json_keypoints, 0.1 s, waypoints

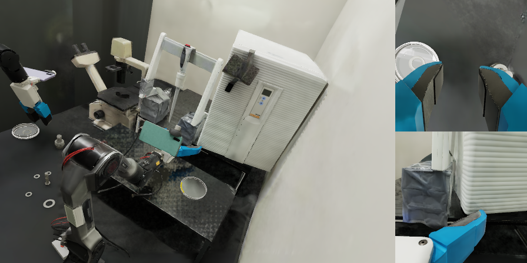R 517 -300 213, 100 -5 -6, -5 -100 1, 157. L 315 275 109, 33 2 -95, 22 -97 6, 43. Camera -242 -525 782, 82 19 -54, 38 -88 27
{"right": {"points": [397.8, -294.1, 220.5, 521.7, -211.9, 212.2, 513.1, -388.2, 214.1]}, "left": {"points": [275.6, 273.2, 222.4, 321.6, 245.0, 110.7, 307.6, 306.0, 107.2]}}

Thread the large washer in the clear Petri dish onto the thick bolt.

{"right": {"points": [397.8, -294.2, 221.0, 521.8, -211.9, 212.8, 513.1, -388.3, 214.8]}, "left": {"points": [267.7, 308.7, 204.0, 311.4, 282.9, 91.3, 299.6, 341.3, 89.1]}}
